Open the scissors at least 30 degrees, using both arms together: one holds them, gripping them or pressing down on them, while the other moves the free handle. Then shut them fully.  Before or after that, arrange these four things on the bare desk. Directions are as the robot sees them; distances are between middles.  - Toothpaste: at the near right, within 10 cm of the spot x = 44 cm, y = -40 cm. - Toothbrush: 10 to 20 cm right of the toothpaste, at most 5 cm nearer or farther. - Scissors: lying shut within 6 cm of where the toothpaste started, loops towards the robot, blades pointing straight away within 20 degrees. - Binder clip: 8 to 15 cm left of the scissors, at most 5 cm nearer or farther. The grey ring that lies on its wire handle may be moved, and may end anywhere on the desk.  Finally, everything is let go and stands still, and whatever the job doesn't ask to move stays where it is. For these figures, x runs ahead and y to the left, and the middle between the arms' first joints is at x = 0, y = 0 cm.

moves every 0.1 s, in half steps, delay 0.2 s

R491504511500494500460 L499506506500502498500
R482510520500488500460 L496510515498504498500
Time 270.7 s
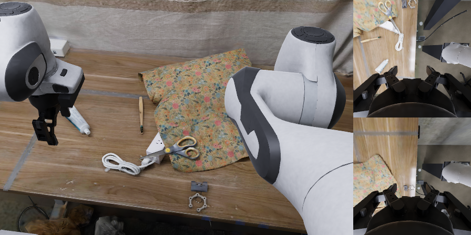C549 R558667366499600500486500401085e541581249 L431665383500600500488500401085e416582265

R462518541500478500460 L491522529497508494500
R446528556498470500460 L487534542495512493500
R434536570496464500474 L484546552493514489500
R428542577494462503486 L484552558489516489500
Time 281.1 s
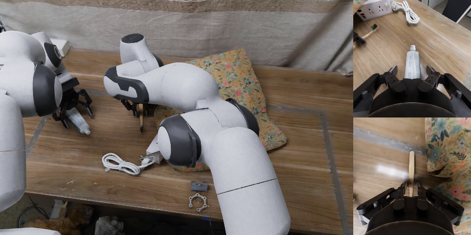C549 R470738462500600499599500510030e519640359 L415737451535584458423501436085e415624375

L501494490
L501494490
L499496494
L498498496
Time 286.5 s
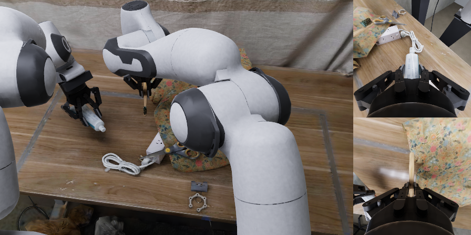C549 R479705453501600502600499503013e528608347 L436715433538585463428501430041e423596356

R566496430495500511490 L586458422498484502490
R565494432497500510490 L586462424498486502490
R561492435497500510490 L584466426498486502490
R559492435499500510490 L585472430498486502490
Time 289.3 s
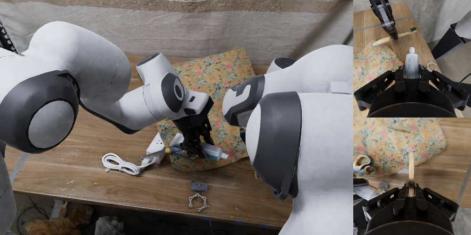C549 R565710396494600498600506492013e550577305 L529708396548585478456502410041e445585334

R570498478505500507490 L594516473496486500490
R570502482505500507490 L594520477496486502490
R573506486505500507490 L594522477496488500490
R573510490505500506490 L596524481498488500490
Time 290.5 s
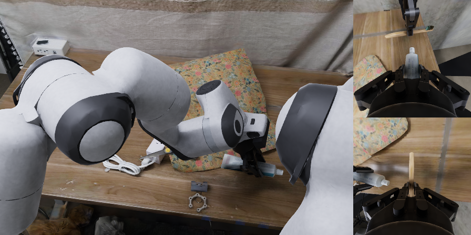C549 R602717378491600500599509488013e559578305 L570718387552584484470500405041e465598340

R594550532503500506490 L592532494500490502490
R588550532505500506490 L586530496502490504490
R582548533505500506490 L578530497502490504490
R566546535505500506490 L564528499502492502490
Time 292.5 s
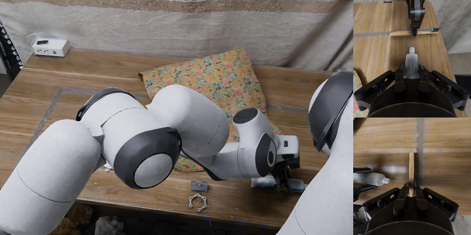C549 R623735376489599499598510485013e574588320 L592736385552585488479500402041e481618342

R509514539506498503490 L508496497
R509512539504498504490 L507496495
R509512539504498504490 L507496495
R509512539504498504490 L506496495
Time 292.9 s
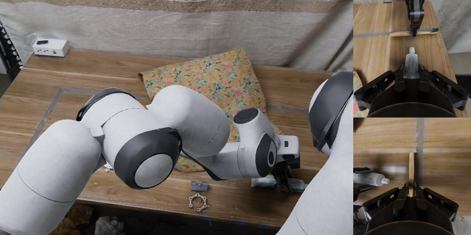C549 R624736376490599499598510485013e574588320 L592736385552585489478501402041e481618342

R509512539504498504490 L506496495
R506512538504498504490 L506496495
R508512535504496504490 L506496495
R507508527 L506496495
R508504519 L506496495
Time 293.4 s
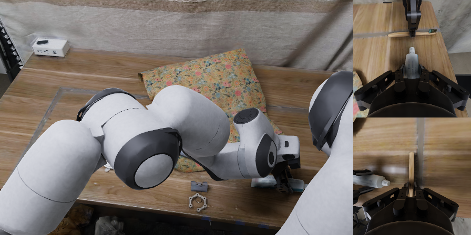C549 R624737378489599500598511485013e575589321 L592736385552585489478501402041e481618342

R506500517 L504496498
R506496515
R506496515
R506496515
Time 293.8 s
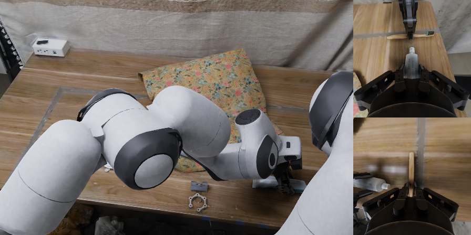C549 R624738379489599500598511486013e576590322 L593736384552585489479501402041e481618342

R506496515
R506496515
R506496515
R506496513
R503498508
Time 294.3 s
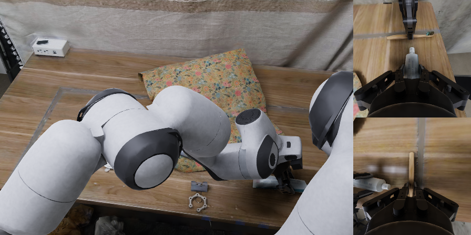C549 R624737379489599501598511486013e576590322 L593736384552585489479501402041e481618342

hold
hold
hold
hold
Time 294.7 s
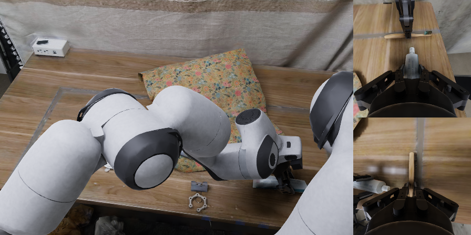C549 R625737381489599502598512487013e576591322 L593736384552585489479501402041e481618342

hold
hold
hold
hold
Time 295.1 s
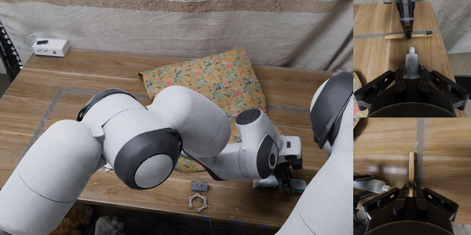C549 R625737380488599501598512487013e576591323 L593736384552585489479501402041e481618342

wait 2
R500498500500500500527 L498500498500502500522
R500498500500500500527 L498500498500502500522
R500498500500500500527 L498500498500502500522
R500498500500500500519 L500500498500500500518
R500482500500502500507 L490486501498500500507
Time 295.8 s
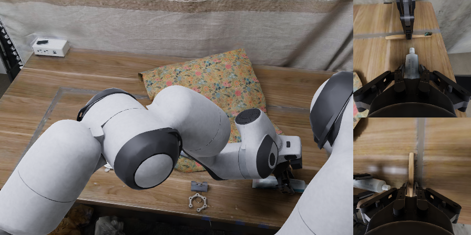C549 R625737381488599501598512487033e576591323 L593736384552585489479501402057e481618342

R500464500 L482474502
R496424500 L466450506
R494390501 L450430504
R484372502500502502500 L434426504498500504500
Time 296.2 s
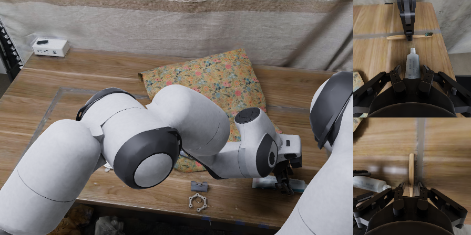C549 R625736381487599501598513487040e576590322 L593734386552585490479501402064e480617342

R474370503498502502500 L422428503497496508500
R477402497 L431450496497496508500
R466420502493502505500 L426464502498490514500
R457434507491502509500 L421476509498486518500
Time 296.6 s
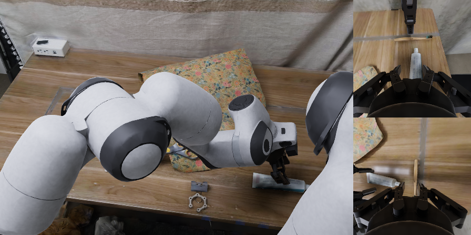C549 R622718384483599504598517487040e570584315 L586724390552585491481502402064e476610341

R446438518489502513500 L413480518499482522500
R441436527490502515500 L410480522499478524500
R435434534492502517500 L410476522499478524500
R434432536492504517500 L412474522499478524500
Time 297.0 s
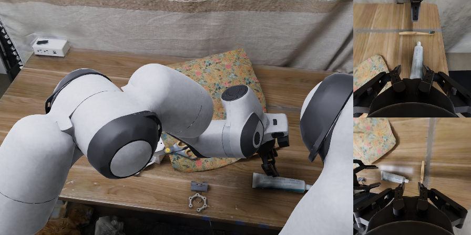C549 R616709387476597500596524488040e567582311 L576721395545589496489501401064e472604338

R434432536492506517500 L412472520499478524500
R433434534492506517500 L412474522499476522500
R433434532492506517500 L412474520499476522500
R435434532492506517500 L412476520499476522500
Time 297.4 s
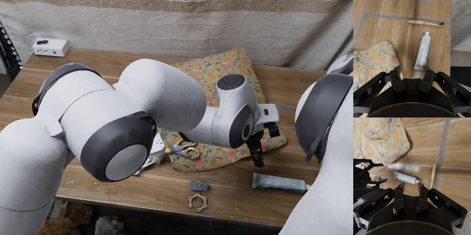C549 R606700393465594497593535488040e566581312 L565718402535594501501501400064e470599335

R435434532492506517500 L414476520499478522500
R437434531492506517500 L416476520498478520500
R437436533492504517500 L416476520498478520500
R439438533490504517500 L413478518498478520500
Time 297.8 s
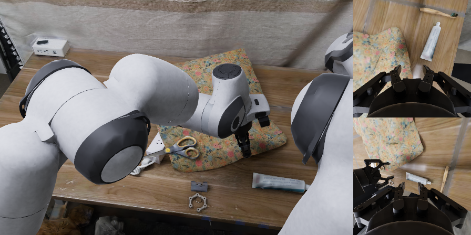C549 R595690399454589495588545487040e565581312 L554715408525597505512502401064e468596333

R439440533490506515500 L413482518498478520500
R440444535488506515500 L413484516498478520500
R442448537488506517500 L415486514498476520500
R442450539488504517500 L415488514496476521500
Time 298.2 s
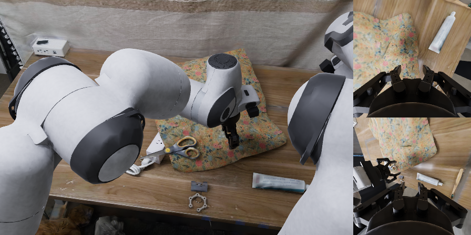C549 R585680404445583494583554486040e564581313 L542712415514599508523505403064e466594331

R444452541488504517500 L415490512496476521500
R444454543488504517500 L415494512498476520500
R444454543486504518500 L419496509498476520500
R444454543486504516500 L422498507498476520500
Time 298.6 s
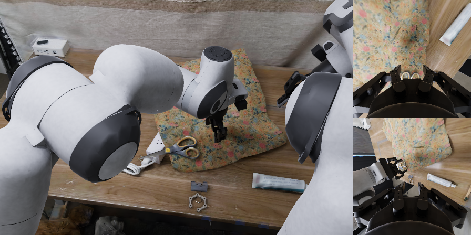C549 R575670410436576492577563486040e564582315 L529712420502600509534508406064e465593331

R450458540485504514500 L432502502498478518500
R456464535487504512500 L441504499498480516500
R465472530487506510500 L453508495500484514500
R472478523489506507500 L461512494499488512500
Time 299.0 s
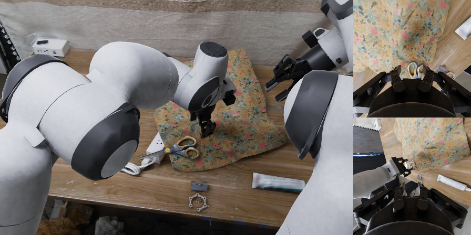C549 R566662415429569489570570484040e565584318 L518711423492599509544511411064e464593331

R478484519489506505500 L469516493499490510500
R482488516489504505500 L475520493499492510500
R483490514488504503500 L479524494499494508500
R485494514488504501500 L483526494499496506500
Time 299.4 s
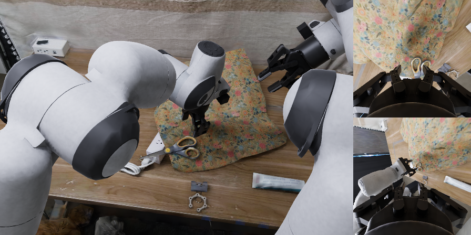C549 R562658418425565489566573483040e565585320 L513712424487599508548514413064e464593332

R491500511490504499500 L489522493
R491500511490504499500 L491522493
R489498509490504501500 L493520495
R491500507490504499500 L495518494
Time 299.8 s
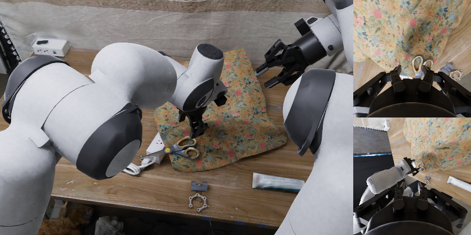C549 R560656420424563488564575483040e566586321 L511715424485599508549514414064e465594332

R491498509490504499500 L496522496
R489498509488506499500 L496524496
R493500509488506499500 L498522496
R495504507490504497500 L498518496
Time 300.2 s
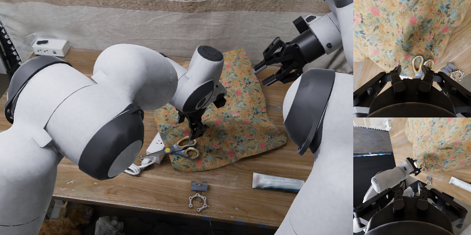C549 R559654421422562488563576483040e566586322 L511716424484598507549514414064e466595332

R498508504490504497500 L498514496
R500510502490504497500 L500510496
R500510502490504497500 L500508496
R500508502490504497500 L502506496
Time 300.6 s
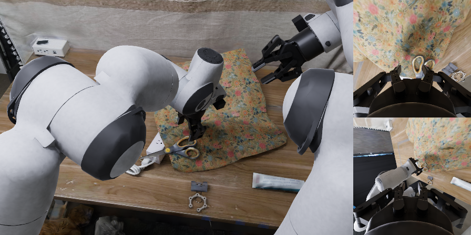C549 R558654421422561488562576483040e566586322 L510718424484598508549515414064e466595333

R500508502492504497500 L504504496
R500508502491504495500 L504502496
R500508502491504495500 L504502496
R500508502491504495500 L504502496
R500508502491504495500 L504502496
R500508502491504495500 L504502498
R500508502491504495500 L502502498
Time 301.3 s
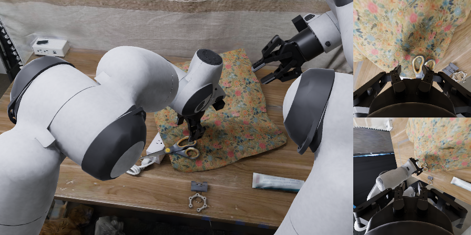C549 R558654421422561488562576482040e566586322 L510718424484598508549515414064e467595333

R504508502494502497500
R506508499
R508508499
R508506497
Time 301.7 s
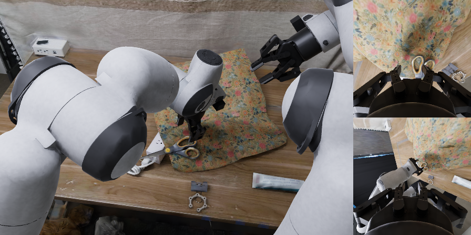C549 R557654422422561487562575479040e566587323 L510718424484598508549515414064e467595332

R508504497
R508504497
R508504497
R508504497
R508504497
R508504497
R506504495
R504504496
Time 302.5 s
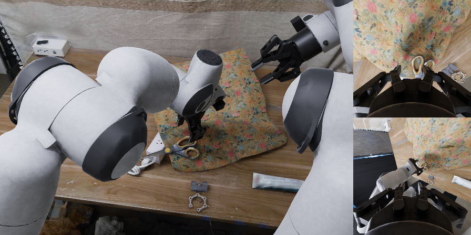C549 R558654422422561487562575478040e566587323 L510718424484598508550515414064e467595332

R502504496
R502502496
R502502496 L500508498500502500460
R502502496 L498516498500502500460
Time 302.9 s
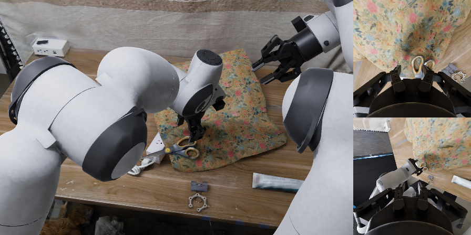C549 R558654422422561487562575478040e566587323 L510718424484598508550515414064e467595332

R502502496 L496522498500502500460
R502502496 L496524498500502500471
L498520498500502500485
L500516500
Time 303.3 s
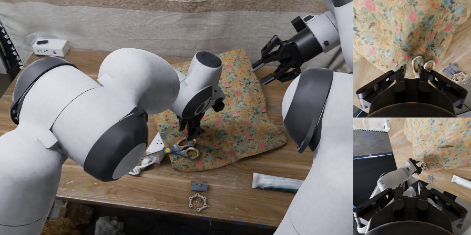C549 R558654422422561487562575478040e566587323 L510721424484598508550515414024e467596333

L500510500
L502508500
L502506500
L500508500
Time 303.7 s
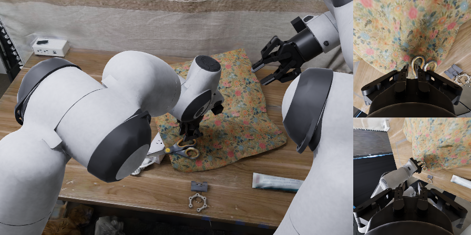C549 R558655421422562486563575478040e566587323 L509723424484598508549516414021e468597333

L500508498
L500510498
L500510500
L500510500
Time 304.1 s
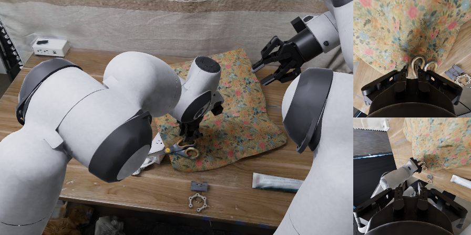C549 R558655421422562486563574478040e566587323 L509724424484598509549516414021e469597333

L500510500
L500512500
L500510500
L502508500
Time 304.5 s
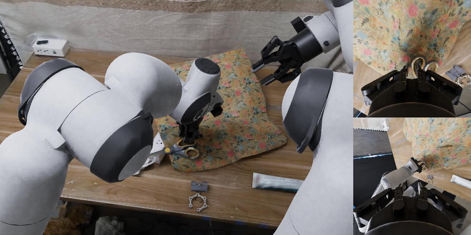C549 R558655421422562486563574478040e566587323 L509725424483598509549516414021e469598334

L502504500
hold
hold
hold
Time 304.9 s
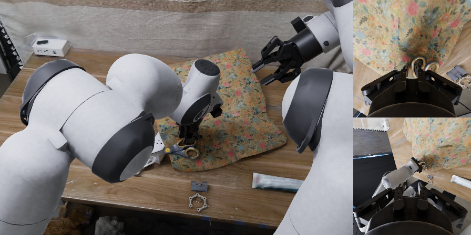C549 R558655421422562486563574478040e566587323 L509726424483598509549516414021e470598334

L502500500498500498479
L502500500498500498479
L502500500498500498479
L502500502500500500491
L500500502500500500491
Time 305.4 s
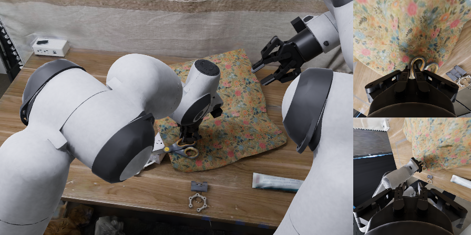C549 R558655421422562486563574478040e566587323 L509726424483598509549516414009e470598334

L500500502500500500491
R486506500500500500505 L502488502494500499491
R471514497500500500505 L502478500490500497491
R447528496500502500505 L502460500481500494491
R429542494 L502444500475498493491
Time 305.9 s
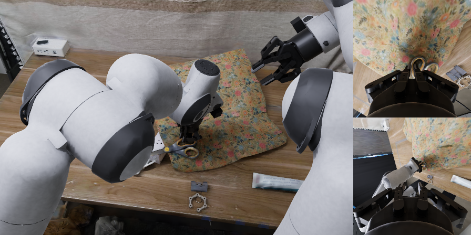C549 R557655421423562486563574478045e565587323 L509726424484598508549515414009e469598334

R417550493 L502434500476498485491
R408548490 L502430500481498476491
R406544489502506502500 L502432498484498470491
R408540490504506504500 L497434492486498465491
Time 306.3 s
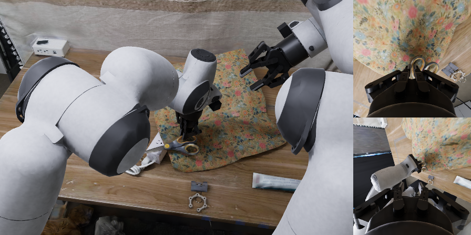C549 R548662421424563483565573479045e563586323 L510721425490599498550504414009e466597336

R410540490504508504500 L493436489488498465491
R413540492504508504500 L490438485488498465491
R421536493504508504500 L488436487490498463491
R427532492505508506500 L489436489490500463491
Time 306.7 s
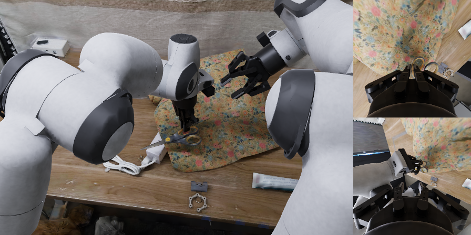C549 R537667420424563483565573479045e559585322 L510715426505600493551492414009e460594338

R439524495503508506500 L487436491490500463491
R449520496503508506500 L485438492490500463491
R458516499504508504500 L485438492490500465491
R462512500504508504500 L485438492490500465491
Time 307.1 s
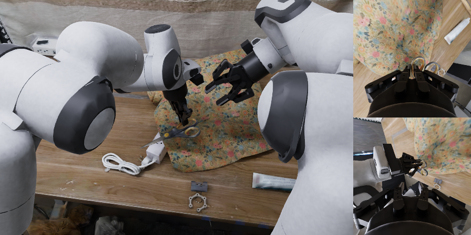C549 R527673419424563483565573479045e557584322 L509707428526596489549477416009e453590338

R464510500504508504500 L487438491490500463491
R466508498505508506500 L487438489490500465491
R472506499505508506500 L490450487491500473491
R476506499504508504500 L492452487491500477491
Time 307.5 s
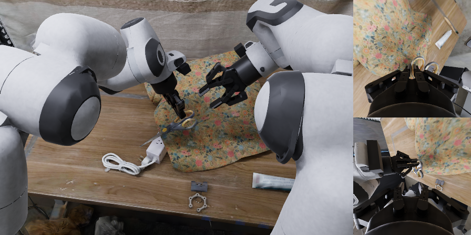C549 R523675419424563483565573479045e556584322 L507701430543589486545466418009e447588339

R478504501504508504500 L496456484492502479491
R478504501504508504500 L498456484494502479491
R478502501505508506500 L498460486494502481491
R478502501505508506500 L497460488494502483491
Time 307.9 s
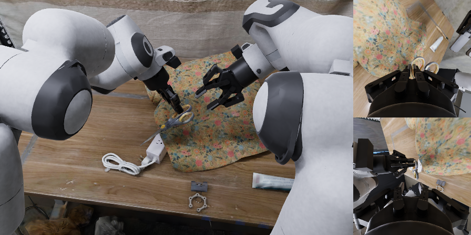C549 R521676418424563483565573479045e555584322 L505697431552584484542459419009e444587339

R478504501505508506500 L497458488494502483491
R478504501504508504500 L497458488494502481491
R478504501504508504500 L497460488494502485491
R480502500504508504500 L499466488497502488491
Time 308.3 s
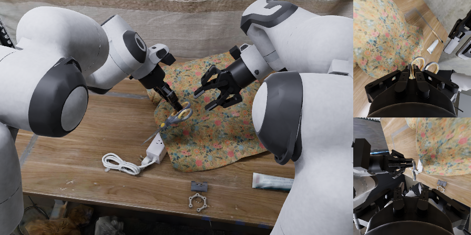C549 R520677418424563483565573479045e555584322 L505695431558580483539455420009e443587340

R484500500504508504500 L501470488497504492491
R486498500502508504500 L504472485497504494491
R488498501503508506500 L504474485497504494491
R488498501503508506500 L504474485497504494491
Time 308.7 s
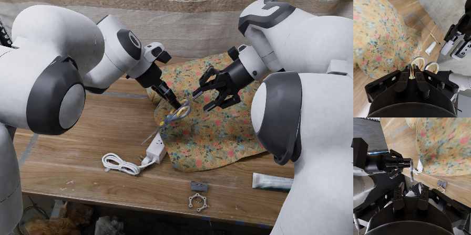C549 R519677418424563483565573479045e555584322 L504694431560578483538453420009e442587340

R488498501503508506500 L503474488497502494491
R488498501502506504500 L503474488
R488498501502506504500 L503474488
R490500499502506504500 L500474486
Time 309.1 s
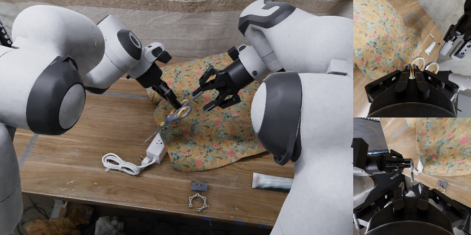C549 R519677418424563484565573479045e555584322 L504694431561578483538453420009e442587340

R490498501504506504500 L500474486
R492498501504506504500 L501478488
R492498499504504502500 L499482488
R494498499 L499486488
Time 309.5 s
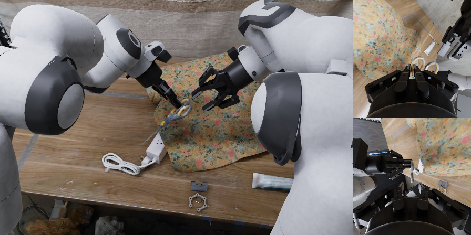C549 R519677418423562484564573478045e555584322 L504693431562577483537452420009e441587340

R494500499 L501486488
R494500501 L501486488
R494500501 L499486488
R494500501 L499486488
R494500501 L499486488
R494500501 L499488490
R494500499 L497490492
